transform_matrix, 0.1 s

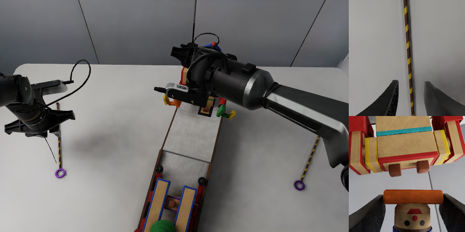R 433 -73 246, 79 -13 -60, 27 95 14, 60. L 339 353 61, 16 6 -99, 30 -95 -1, 27. Camera -35 5 665, 58 1 -81, 1 -100 0
right matrix: -0.550 0.268 0.791 0.433 0.274 0.953 -0.132 -0.073 -0.789 0.144 -0.597 0.246; gripper: 0.060
left matrix: 0.939 0.304 0.160 0.339 0.298 -0.953 0.057 0.353 0.170 -0.006 -0.986 0.061; gripper: 0.027

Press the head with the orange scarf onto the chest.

right matrix: -0.547 0.282 0.788 0.434 0.275 0.950 -0.150 -0.077 -0.791 0.134 -0.597 0.245; gripper: 0.045
left matrix: 0.937 0.303 0.173 0.344 0.298 -0.953 0.055 0.354 0.182 0.000 -0.983 0.061; gripper: 0.026
